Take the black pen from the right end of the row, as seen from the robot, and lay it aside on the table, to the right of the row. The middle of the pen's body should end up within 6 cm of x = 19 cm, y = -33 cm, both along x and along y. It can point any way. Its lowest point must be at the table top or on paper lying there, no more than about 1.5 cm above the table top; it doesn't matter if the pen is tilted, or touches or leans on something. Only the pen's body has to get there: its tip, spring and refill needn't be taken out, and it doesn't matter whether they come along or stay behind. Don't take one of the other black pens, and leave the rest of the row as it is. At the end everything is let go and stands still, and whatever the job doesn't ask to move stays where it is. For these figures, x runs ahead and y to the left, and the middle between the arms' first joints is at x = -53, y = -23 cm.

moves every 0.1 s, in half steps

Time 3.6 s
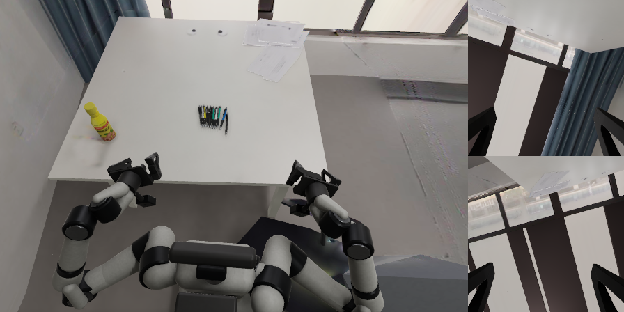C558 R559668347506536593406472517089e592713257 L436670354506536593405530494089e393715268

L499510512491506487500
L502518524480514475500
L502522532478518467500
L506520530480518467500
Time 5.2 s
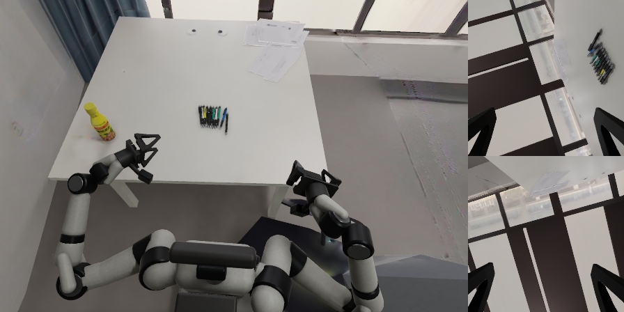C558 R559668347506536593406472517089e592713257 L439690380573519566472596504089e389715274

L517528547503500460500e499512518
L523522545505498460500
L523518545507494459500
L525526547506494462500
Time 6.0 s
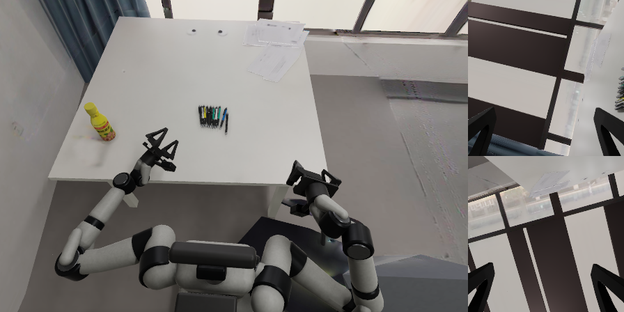C558 R559668347506536593406472517089e592713257 L447706400561477576527596507089e387712286

L539518546500482470500e517528553
L537502548502478468500e546590537
L537492550502474466500
L533502550496474468500
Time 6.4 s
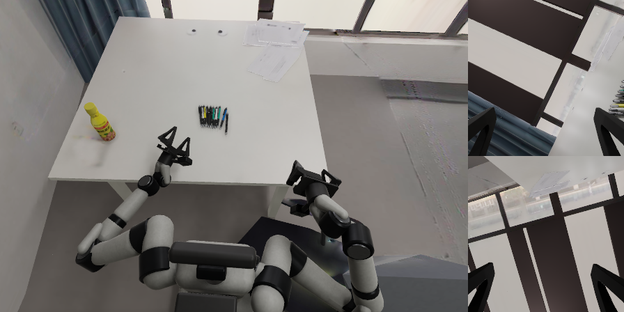C558 R559668347506536593406472517089e592713257 L454712409542469585546589510089e395725293

L533514548490476469494e590608522
L533518546488474469494e603608518
L535520542484474467489
L539526542480478469493
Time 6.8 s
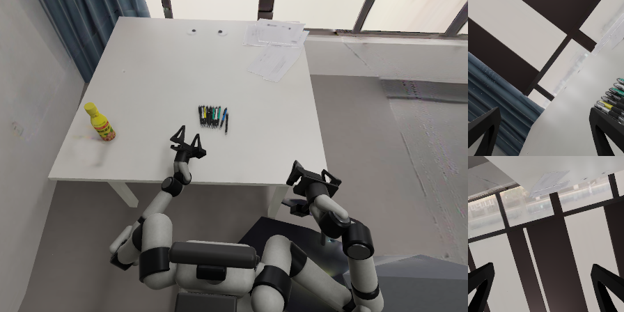C558 R559668347506536593406472517089e592713257 L461719417520473594561578509078e413742297

L535514542482478471490e608558527
L537512540482478471494e620556524
L542524537476482469490
L540526536474482472493
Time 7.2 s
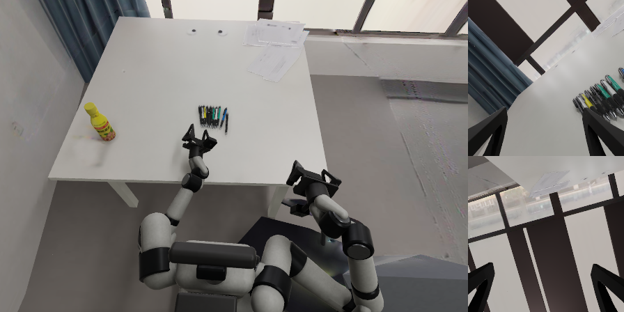C558 R559668347506536593406472517089e592713257 L468724425501487599574567508066e434751303

L536516538474482474489e610514531
L540510536476484471493e622510528
L544516533474488468490
L544524529472490470494
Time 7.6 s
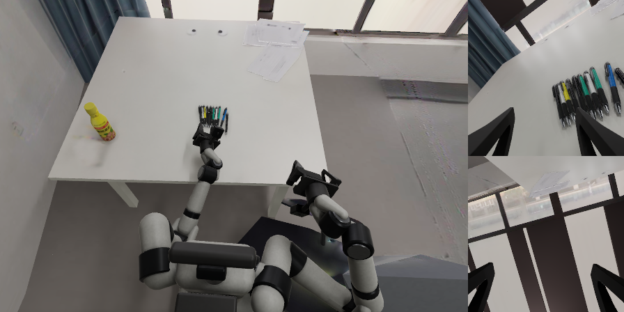C558 R559668347506536593406472517089e592713257 L474730431489506599584553506053e454751309

L542520529470490472490
L544510531472492470493e598470536
L544506531474494470489e598464534
L540512530472492468493
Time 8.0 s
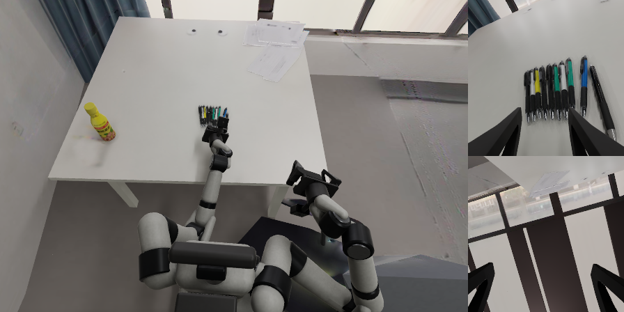C558 R559668347506536593406472517089e592713257 L483734437487529595593536502040e470745316

L540520526470494470500
L538516526470496470500
L527496518485500481500
L527494516487502483500
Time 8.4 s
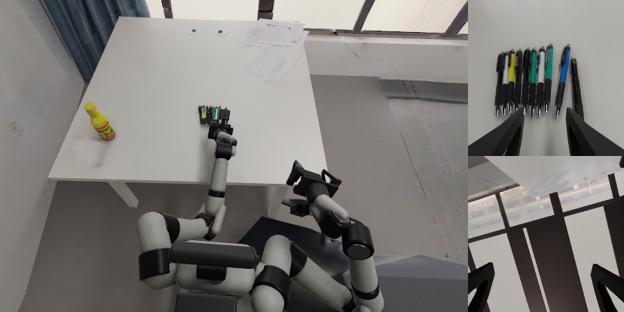C558 R559668347506536593406472517089e592713257 L488738441490546588598521500038e480737322

L527506516483500481500
L527512516481500481500
L525490510491502489500
L519490509493502490500
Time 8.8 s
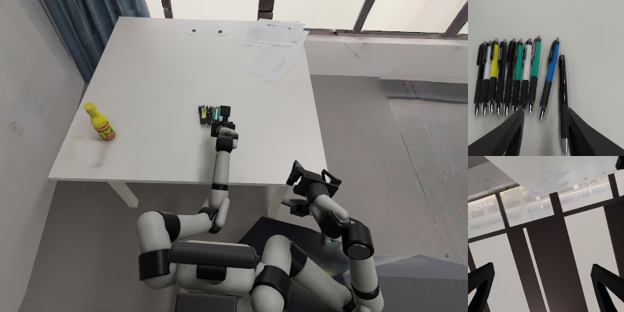C558 R559668347506536593406472517089e592713257 L491741443494555583599512499038e484732326

L514502507491502489500
L516504507489502489500
L519498509491502489500e497480518
L519494509493502488500e495478520
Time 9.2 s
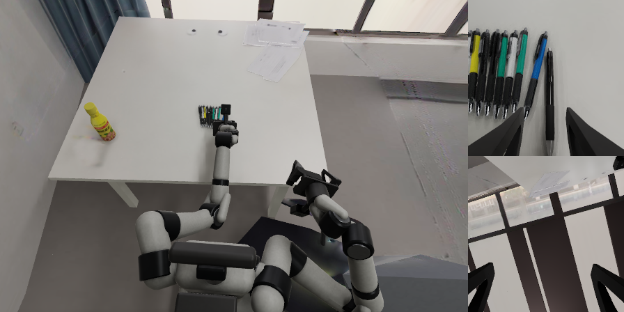C558 R559668347506536593406472517089e592713257 L495742445501561579600503497038e485728328

L509494509494500492500
L500500506494498496500
L504500502
L506492500
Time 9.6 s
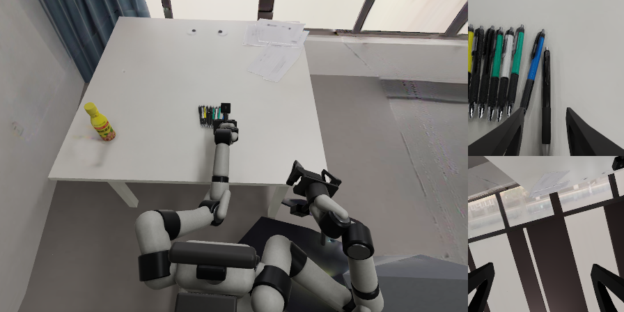C558 R559668347506536593406472517089e592713257 L495743446502564577600501497038e485726330

L500490500
L500492500
L500494500
L500494500
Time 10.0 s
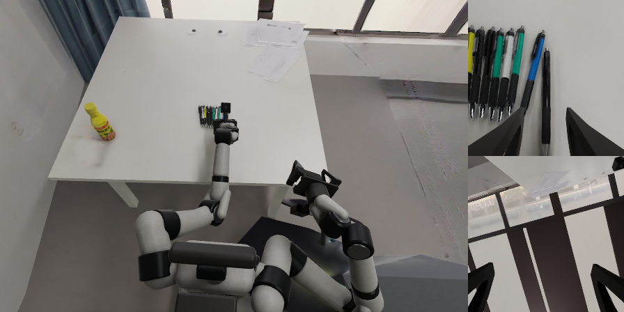C558 R559668347506536593406472517089e592713257 L495743446502564577600501497038e485726330

L500496500
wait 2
L500508500
L500518498
L500526496
L500530498500502500500
